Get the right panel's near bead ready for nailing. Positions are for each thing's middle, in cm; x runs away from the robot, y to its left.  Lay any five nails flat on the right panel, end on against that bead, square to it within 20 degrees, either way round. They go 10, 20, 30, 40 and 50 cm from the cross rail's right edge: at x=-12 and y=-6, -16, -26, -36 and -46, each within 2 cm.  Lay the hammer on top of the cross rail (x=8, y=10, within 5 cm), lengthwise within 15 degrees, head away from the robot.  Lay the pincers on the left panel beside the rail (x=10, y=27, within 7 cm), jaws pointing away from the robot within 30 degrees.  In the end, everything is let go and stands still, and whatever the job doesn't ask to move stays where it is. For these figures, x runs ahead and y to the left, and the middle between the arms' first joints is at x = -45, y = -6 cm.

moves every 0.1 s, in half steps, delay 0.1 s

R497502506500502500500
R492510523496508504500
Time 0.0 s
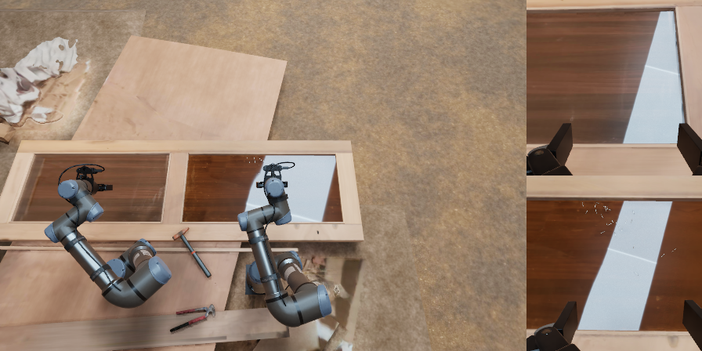C564 R519897435499587549600500503087 L310901431500589546600500500087

R483524551491514507500
R475538578487522511500
R469556602485530513500
R465576619481538514500
R464598631476544516500
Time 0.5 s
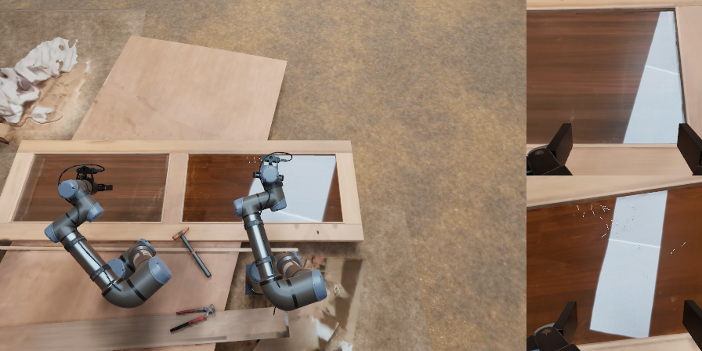C564 R514905450500591541599506487087 L310901431500589546600500500087

R463622637474548516500
R465644639474550516500
R470664636477552514500
R476680626475552512500
R482690611475552510500
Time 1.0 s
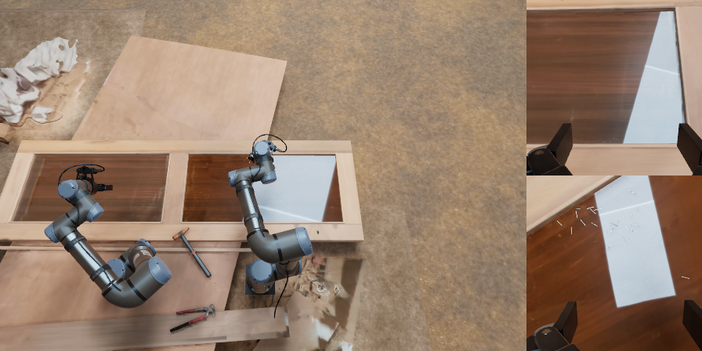C564 R506937481501598522585511448087 L310901431500589546600500500087

R487694593477550508500
R493686576479546506500
R497672556482540504500
R500646542484534503500
R500614526488526501500
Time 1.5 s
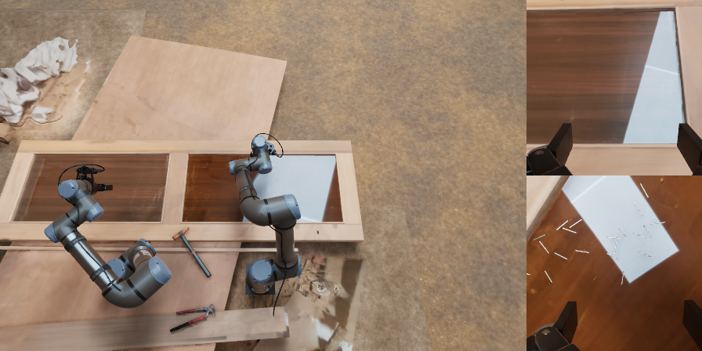C564 R504979500500600504560503420087 L310901431500589546600500500087

R501568516494516501500
R501530506498506502500
R502506504
hold
hold
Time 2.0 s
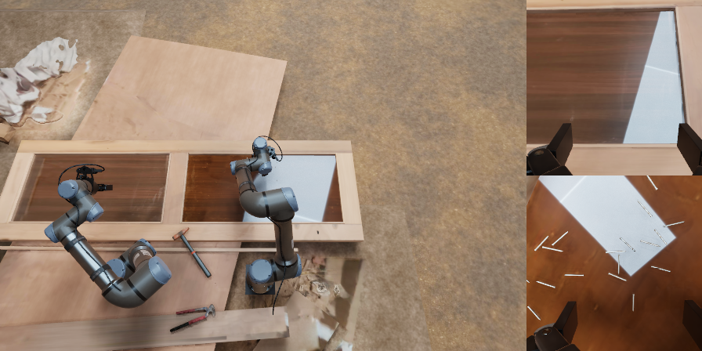C564 R504991502500600500552500415087 L310901431500589546600500500087

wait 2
R500504498500500500460
R500508496500500500460
R500510496500500500460
R500510496500502500460
R500508496500502500460
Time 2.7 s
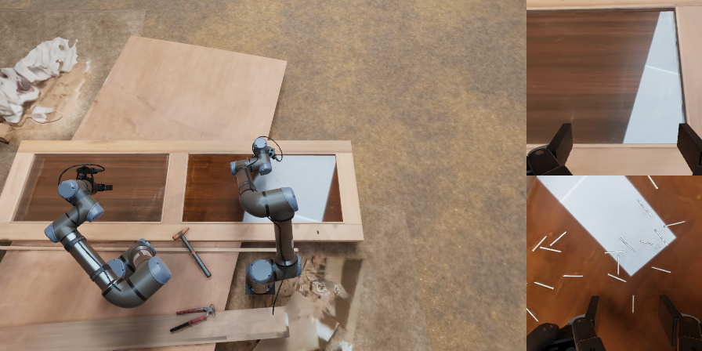C564 R504992502500600500552500415048 L310901431500589546600500500087

R500506496500500500464
R500506496500500500480
R500506496500500500495
R500506496
R500506498
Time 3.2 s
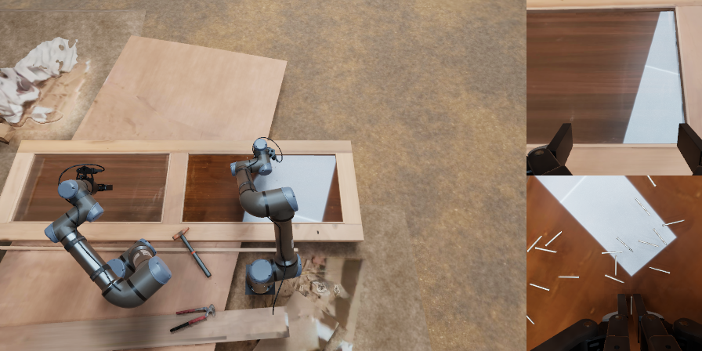C564 R504993501500600500552500414008 L310901431500589546600500500087

R500508496
R500508496
R500508496
R500506498
R500506498
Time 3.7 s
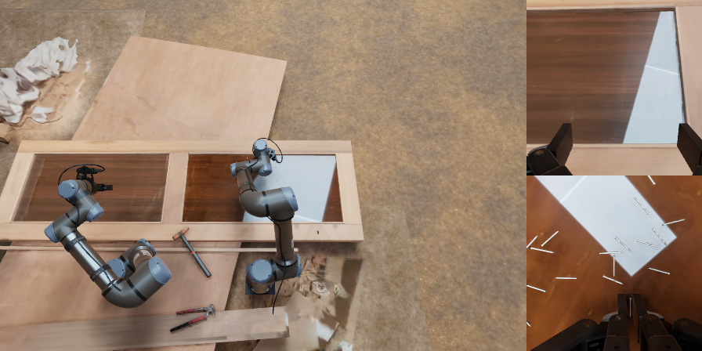C564 R504994501500600500552500414008 L310901431500589546600500500087

R500506498
R500506498
R500506498
R500504498
R500504498
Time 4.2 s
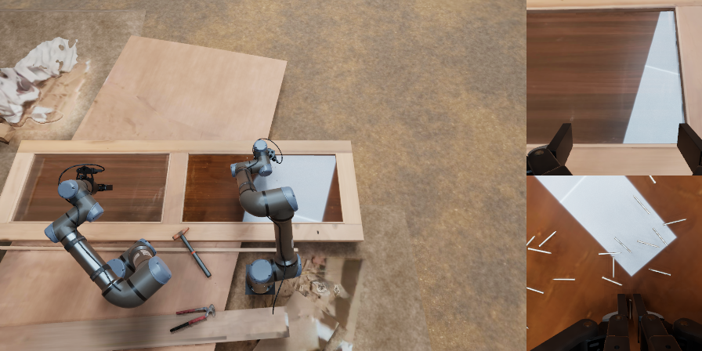C564 R504995501500600500552500414008 L310901431500589546600500500087

hold
hold
hold
hold
hold
hold
R500502500
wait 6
R500502498498500498492
R500500498498500498492
R500498498498500500493
hold
R500496502
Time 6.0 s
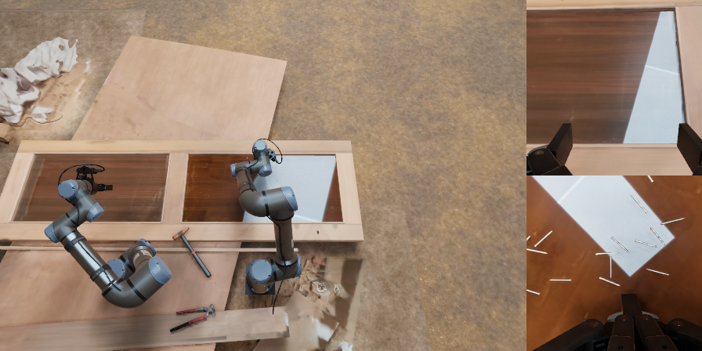C564 R504995500500600499551499414001 L310901431500589546600500500087

R500494502
R500484502
R500474502
R500464504
R500462504
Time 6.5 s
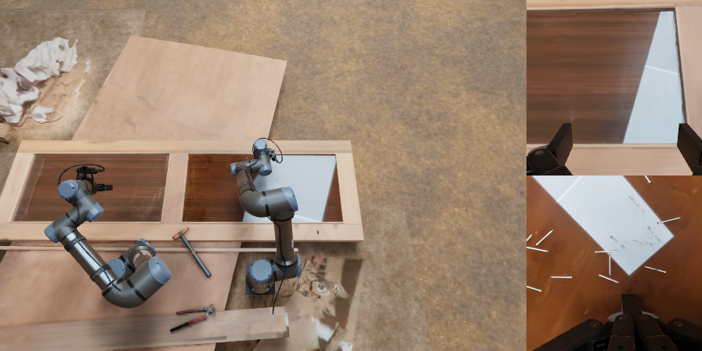C564 R504993500500600499551499414001 L310901431500589546600500500087

R500472502
R500484502
R500492502
R500494502
R500494502
R500496502
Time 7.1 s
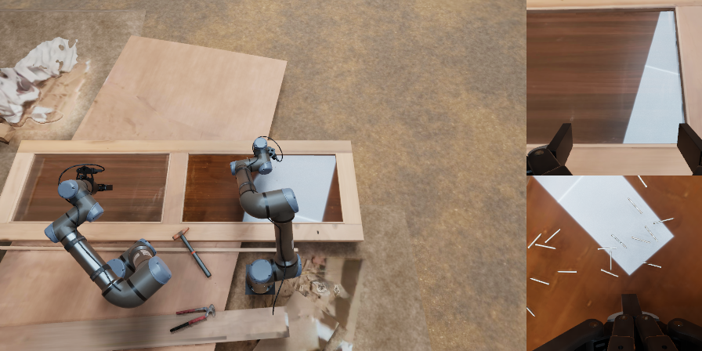C564 R504990500500600499551499414001 L310901431500589546600500500087

hold
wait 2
R482498496502496500499
R434498480502486500499
R364498453500470500499
R304498420498454498499
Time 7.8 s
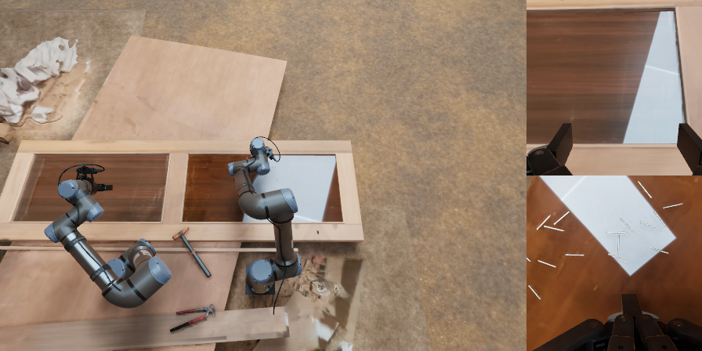C564 R494989497500600500558500419001 L310901431500589546600500500087

R268496384500440498499
R255498349500432500499
R260500317500428500499
R282502297500428500499
R314502288500430500499
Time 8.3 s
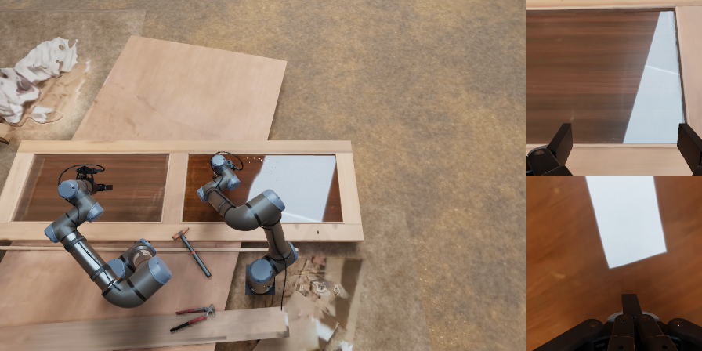C564 R445988467500600500589500454001 L310901431500589546600500500087

R354504296500434500499
R392506319500444500499
R429506359500456500499
R462506412500474500499
R486504461500488500499
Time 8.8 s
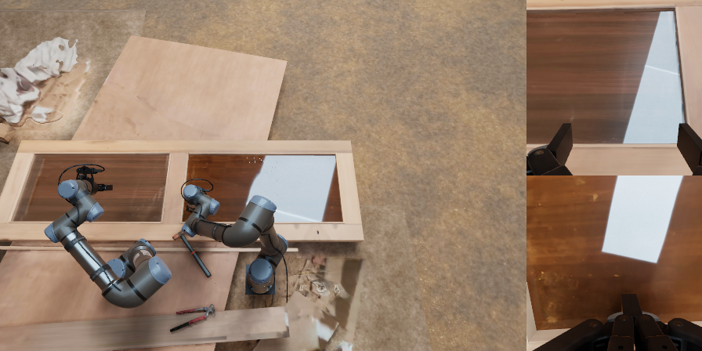C564 R416989425500600500600500499001 L310901431500589546600500500087

R499502490
hold
hold
R502504498
R502504498
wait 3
R500510498
R500518496
R500518496
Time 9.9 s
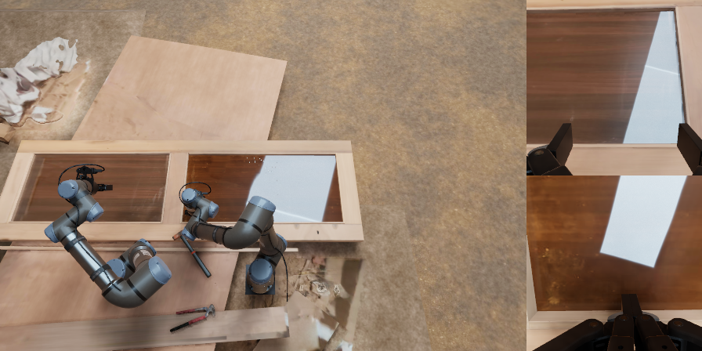C564 R415990424500600500600500501001 L310901431500589546600500500087

R500518496
R500516496
R501518494
R500512496
R500510498
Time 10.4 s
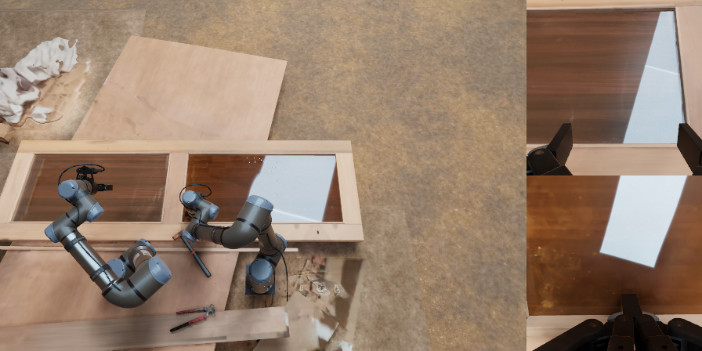C564 R415994422500600500600500501001 L310901431500589546600500500087

R500508500
R500506500500500500514
R500502500500500500513
R500498500500500500512
R500496500
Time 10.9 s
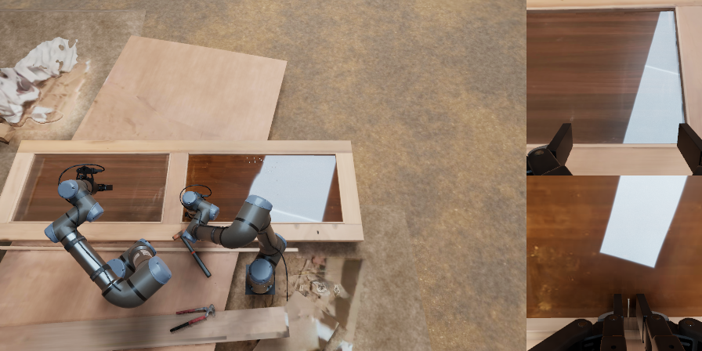C564 R415995422500600500600500501014 L310901431500589546600500500087

R500486502
R498474504
R497466506
R497466506
R500478504
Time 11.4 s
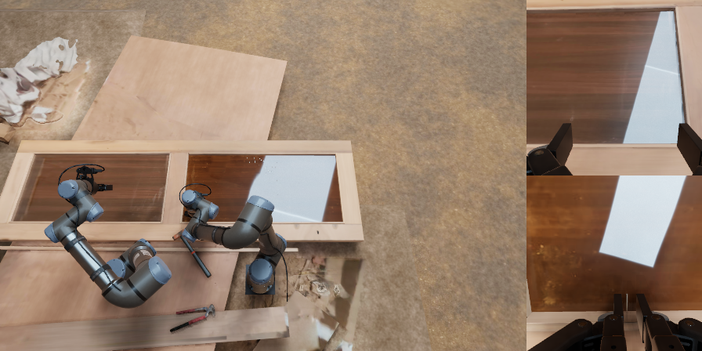C564 R416991423500600500600500501014 L310901431500589546600500500087

R498488502
hold
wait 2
R501496516500502500500
R505494555500506500500
R518492614500512500500
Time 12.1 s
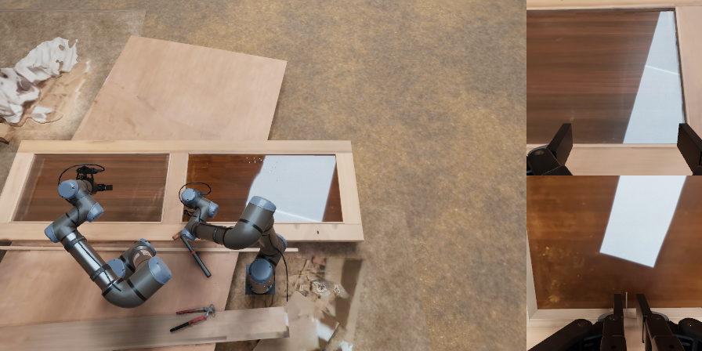C564 R416989425500600500600500500014 L310901431500589546600500500087

R539492670500518500500
R569492717500524500500
R606494747500528500500
R647500760500530500500
R686506754500530500500
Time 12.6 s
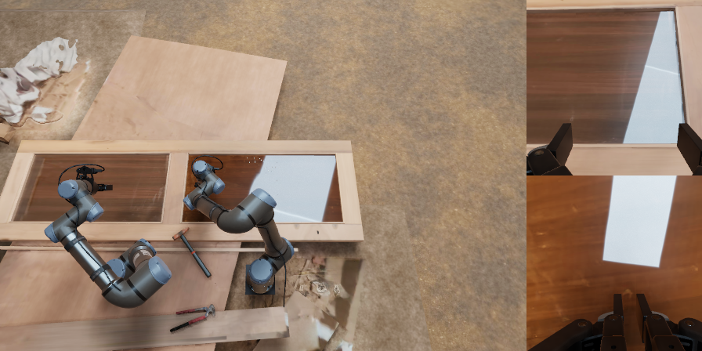C564 R430986469500600500599500483014 L310901431500589546600500500087

R630508656498518500500
R646510638498516500500
R667512634498518500500
R718514659500524500500
R679514611500518500500
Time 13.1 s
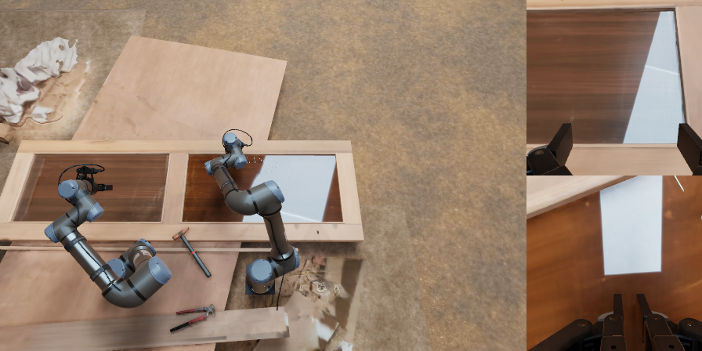C564 R474988513500600500593500464014 L310901431500589546600500500087

R619512563500510500500
R552508527
R514504505
hold
hold
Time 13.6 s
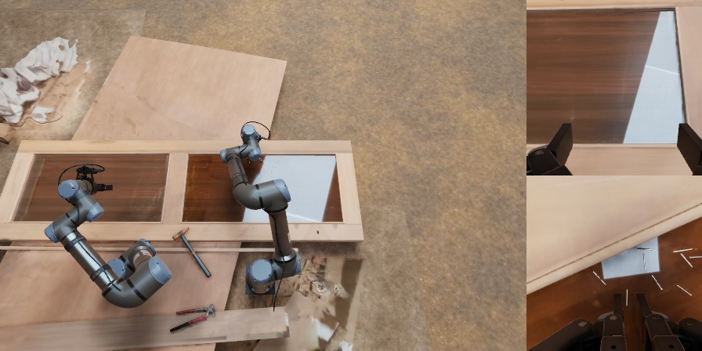C564 R488989521500600500592500460014 L310901431500589546600500500087

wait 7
R500506500500500500494
R500510500500502500494
R500512500500502500494
R500512500
R500512500
R500510500
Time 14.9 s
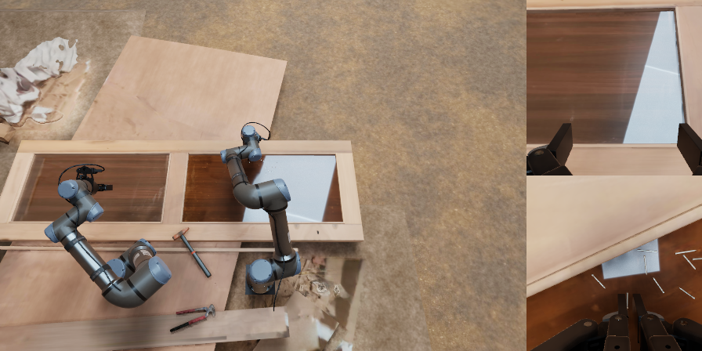C564 R488992522500600500591500459007 L310901431500589546600500500087

R500508498
R500508498
R498508498
R498508500
R500508498
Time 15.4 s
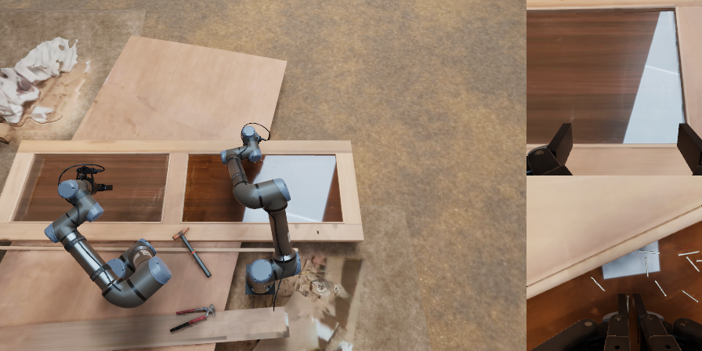C564 R488993522500600500591500459007 L310901431500589546600500500087

R498508498
R498506498500502500500
R498506500
R498508500
R498508500
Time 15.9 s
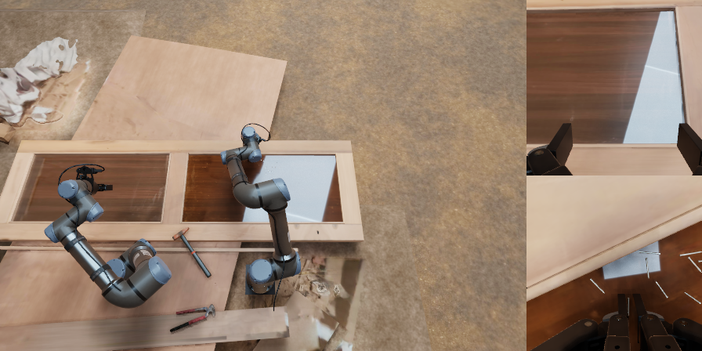C564 R488994522500600500591500458007 L310901431500589546600500500087

R498506498
R500506498
R500506498
R498504500
R498504500
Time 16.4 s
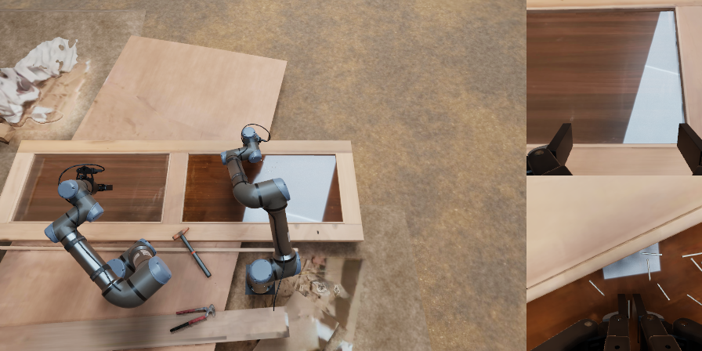C564 R488995522500600500591500458007 L310901431500589546600500500087

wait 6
R500502498500500500492
R500500498500500500492
R500498498500500500493
R500496496
R500494498
R500492498
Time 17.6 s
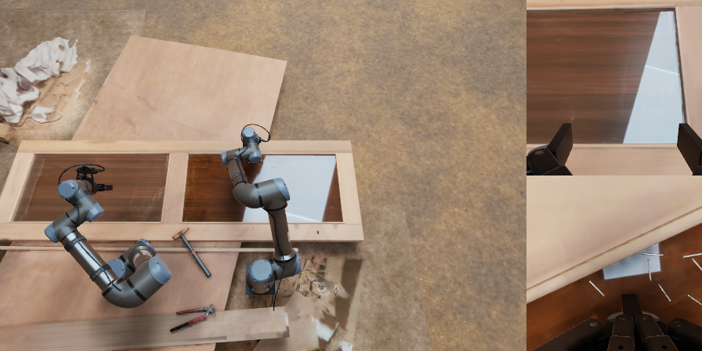C564 R488995522500600500591500458001 L310901431500589546600500500087

R500482500
R500470500
R500462502
R500460502
R500472502
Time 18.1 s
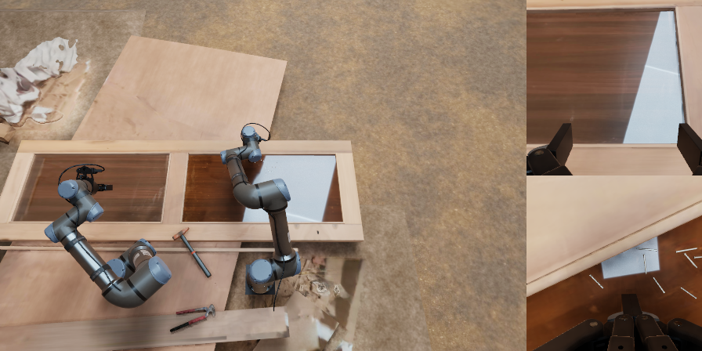C564 R488992521500600499591500458001 L310901431500589546600500500087

R500484502
R500492502
R500494502
R500494502
hold
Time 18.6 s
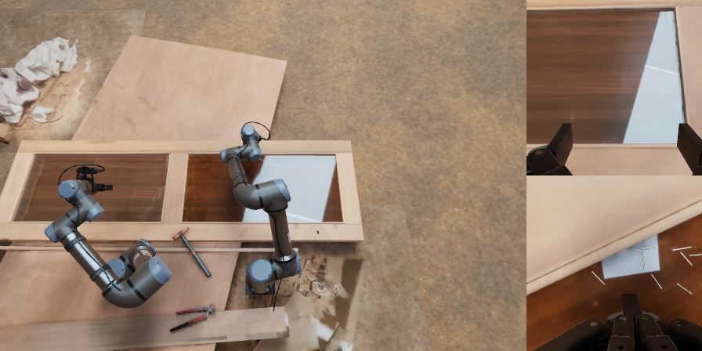C564 R488989521500600500591500458001 L310901431500589546600500500087

hold
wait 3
R489498493
R459494470500496500499
R417490436500490500499
R381486397500484498499
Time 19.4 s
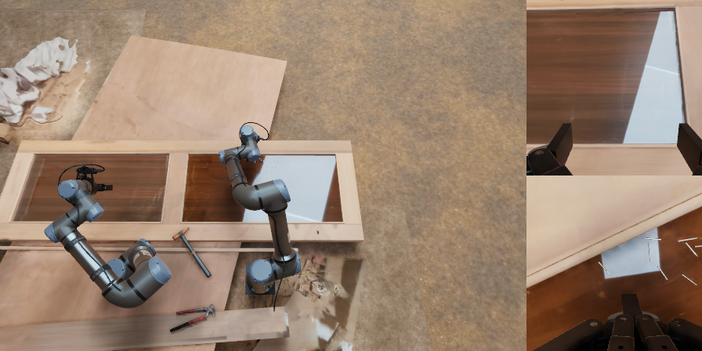C564 R484988518500600500592500460001 L310901431500589546600500500087

R360484363500480498499
R353486332500478500499
R359490306500476500499
R375496288500474500499
R400502278500474500499
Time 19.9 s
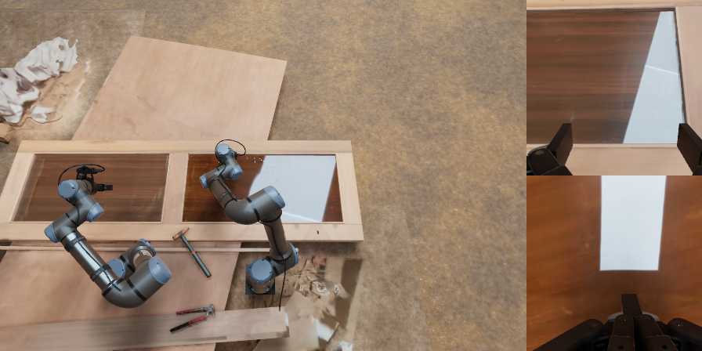C564 R450985478500600500598500478001 L310901431500589546600500500087

R429508283500474500499
R456514295500476500499
R478518319500478500499
R496520351500482500499
R502518388500486500499
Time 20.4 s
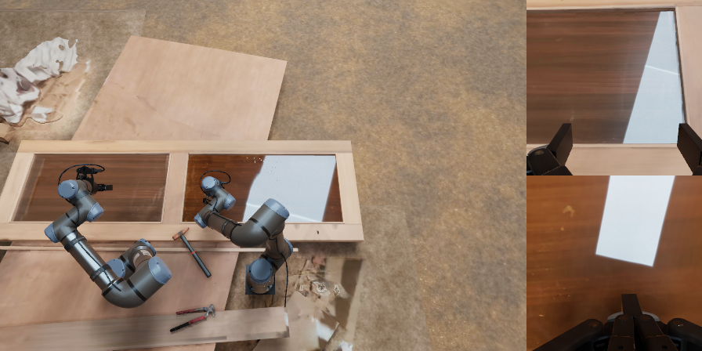C564 R440987436500600500600500495001 L310901431500589546600500500087

R506514432500490500499
R503508470
R503504492
hold
hold
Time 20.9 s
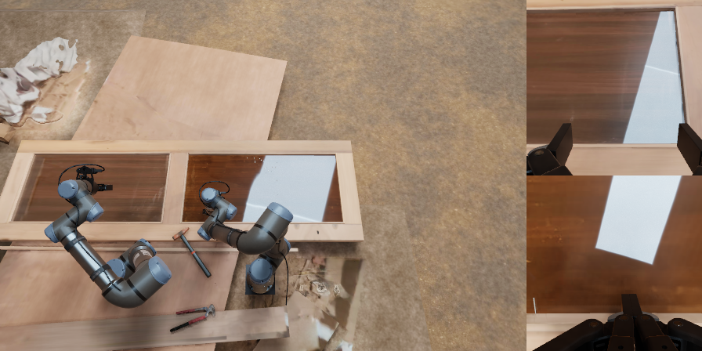C564 R440989425500600500600500501001 L310901431500589546600500500087

hold
R501512494
R501518492
R501520492
R501518494
R501518492
R501520492
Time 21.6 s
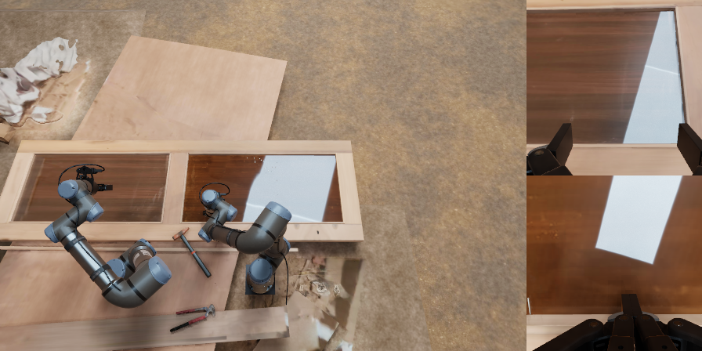C564 R440992423499600500600501501001 L310901431500589546600500500087

R503514494
R500512496
R502510496
R500508498498500498514
R502504498498500498513
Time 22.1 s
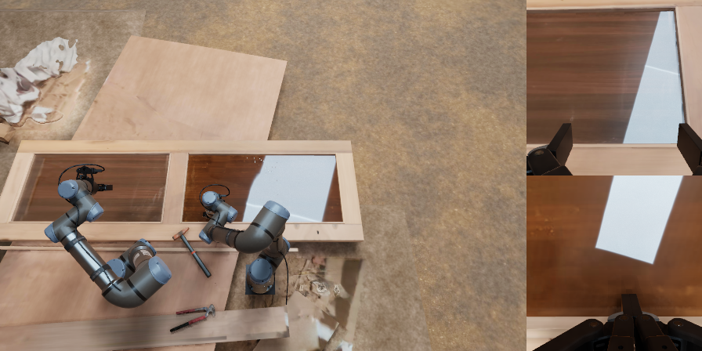C564 R440994423499600501600501501001 L310901431500589546600500500087

R502500498498500498512
hold
R500486502
R500476504
R499468506
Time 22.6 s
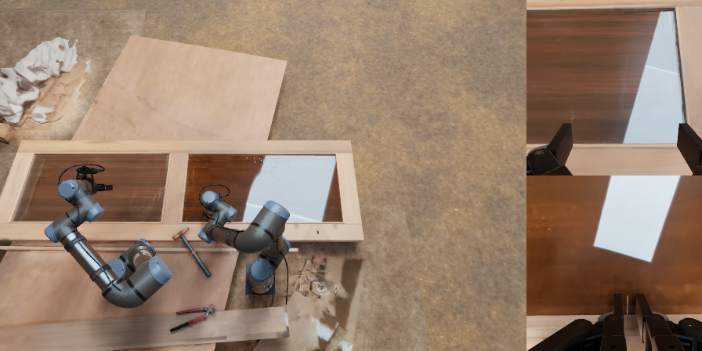C564 R440992422500600500600500501014 L310901431500589546600500500087

R500470504
R500480504
R500492502
hold
hold
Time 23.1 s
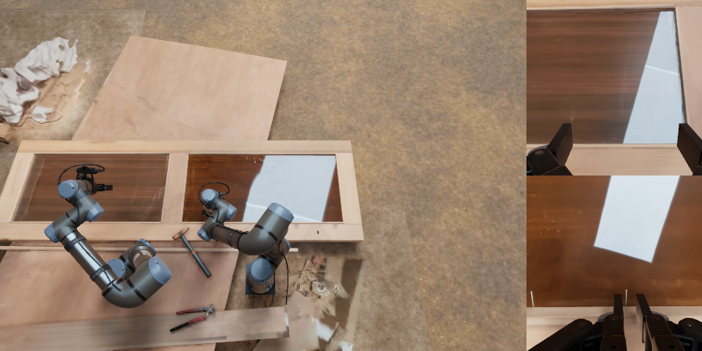C564 R440989423500600500600500501014 L310901431500589546600500500087

hold
R503500510500502500500
R515498535500506500500
R536496572500510500500
R561494606500514500500
R588494633500516500500
R617496651500520500500
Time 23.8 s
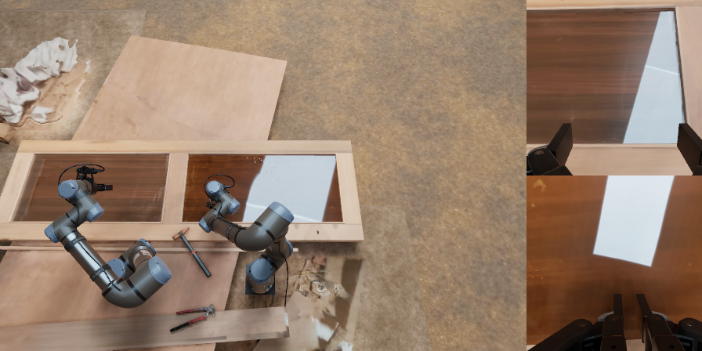C564 R448988437500600500600500494014 L310901431500589546600500500087

R648498660500522500500
R678502659500524500500
R703504647500524500500
R719508628498524500500
R721508605498522500500
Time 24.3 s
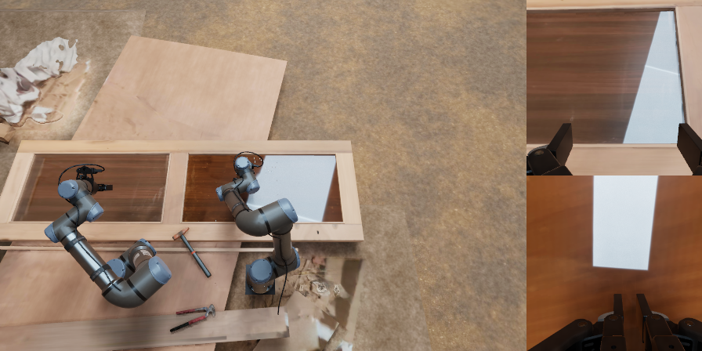C564 R491987475500600500597500474014 L310901431500589546600500500087

R712510578498520500500
R686510553500516500500
R646510533500514500500
R593508517500508500500
R542504506
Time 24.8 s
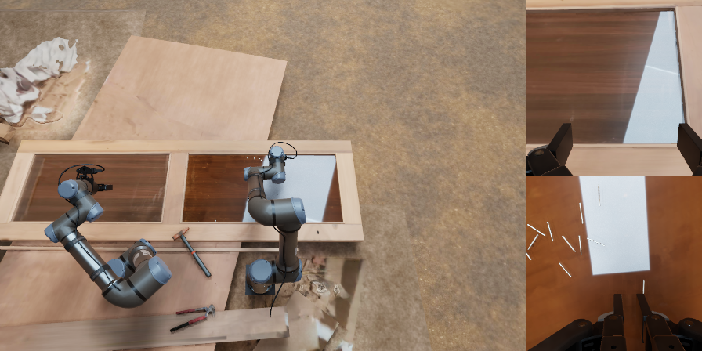C564 R528989488500600500593500463014 L310901431500589546600500500087

R510502501
hold
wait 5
R498506500500500500494
R498510500500500500494
R500514500500500500494
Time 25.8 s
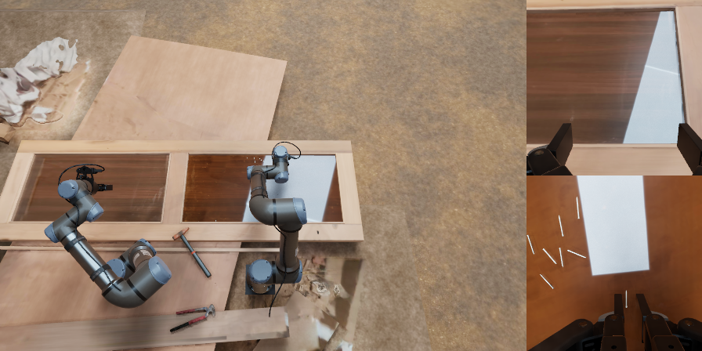C564 R531990488500600500592500462011 L310901431500589546600500500087

R500514498
R500512498
R500508498
R500508498
R500508498
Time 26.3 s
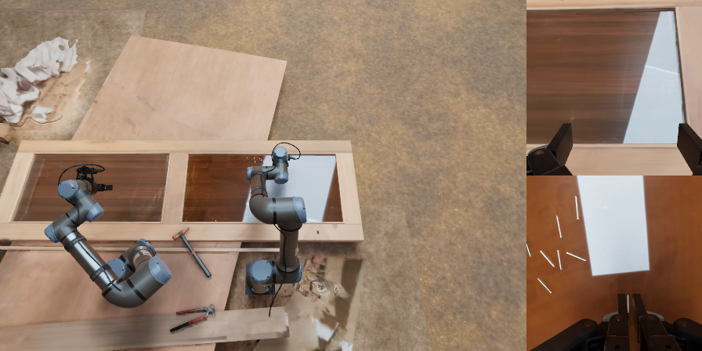C564 R531992488500600500593500462007 L310901431500589546600500500087

R500508498
R500508498
R500508498
R500508498
R500508498
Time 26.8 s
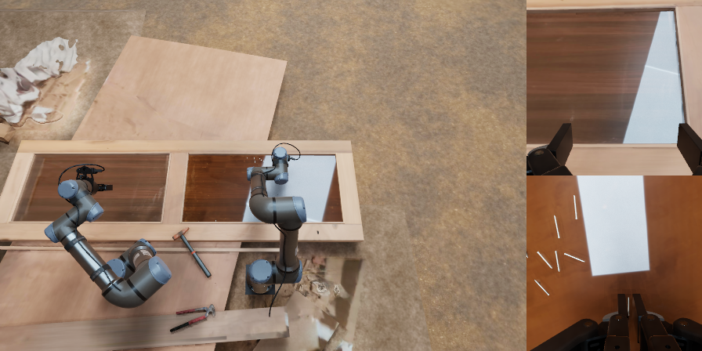C564 R531993488500600500593500462007 L310901431500589546600500500087

R500508498
R498508498
R498506498
R500506498
R500506498
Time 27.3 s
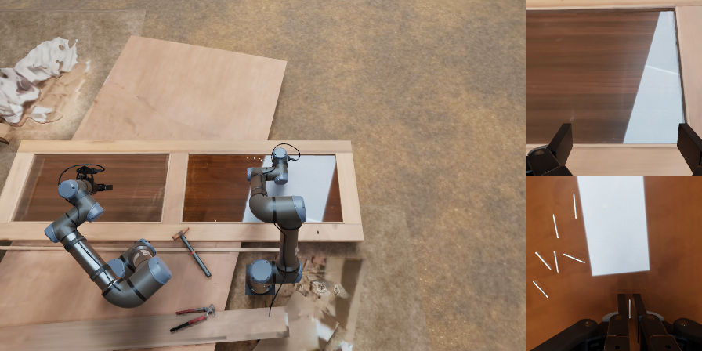C564 R531994488500600500593500462007 L310901431500589546600500500087

R500506498
R500506498
R500506498
R500504498
hold
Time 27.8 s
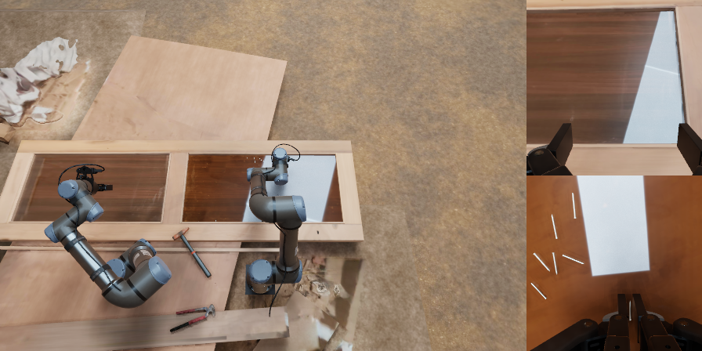C564 R531995488500600500593500462007 L310901431500589546600500500087

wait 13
R500502498500498500492
R500500498500498500492
R500498496500500500493
hold
R500496498
